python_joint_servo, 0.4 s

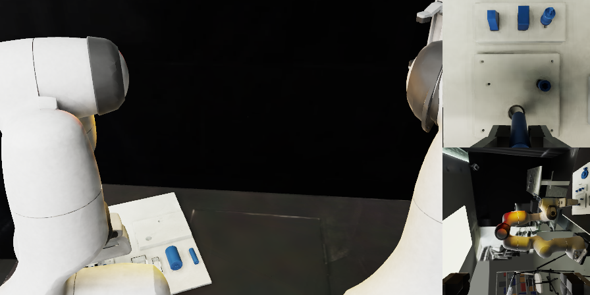R joints 7 6 -44 -95 67 32 17, 401 -310 615, -40 91 -10, 4 -10 -99, 78. L joints 13 8 7 -166 -9 173 52, 310 371 70, -1 0 -100, 37 -93 0, 15. Camera -387 31 880, 84 3 -54, 4 -100 0
right.servo_j([0.125, 0.098, -0.768, -1.660, 1.174, 0.565, 0.304])
right.gripper.move(0.078)
left.servo_j([0.222, 0.132, 0.114, -2.900, -0.164, 3.021, 0.901])
left.gripper.move(0.015)

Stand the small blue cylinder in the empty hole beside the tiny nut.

left.servo_j([0.240, 0.154, 0.099, -2.895, -0.171, 3.042, 0.915])
left.gripper.move(0.000)
